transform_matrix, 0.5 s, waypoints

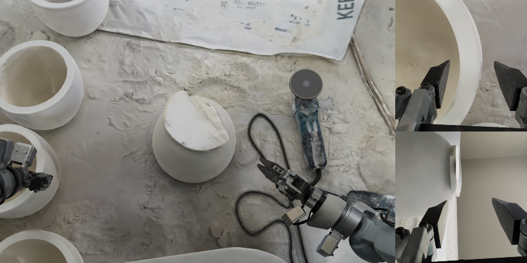R 341 -211 198, 71 71 0, 0 0 100, 51. L 394 314 176, 30 -10 -95, -34 -94 -1, 50. Camera 94 -23 1201, 33 -5 -94, -14 -99 0
right matrix: -0.707 -0.003 0.707 0.341 0.707 0.000 0.707 -0.211 -0.002 1.000 0.003 0.198; gripper: 0.051
left matrix: 0.891 -0.344 0.296 0.394 -0.329 -0.939 -0.102 0.314 0.313 -0.006 -0.950 0.176; gripper: 0.050

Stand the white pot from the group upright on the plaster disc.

right matrix: -0.704 0.000 0.710 0.311 0.710 0.003 0.704 -0.241 -0.002 1.000 -0.002 0.210; gripper: 0.061
left matrix: 0.895 -0.338 0.291 0.398 -0.323 -0.941 -0.099 0.312 0.307 -0.005 -0.952 0.157; gripper: 0.042
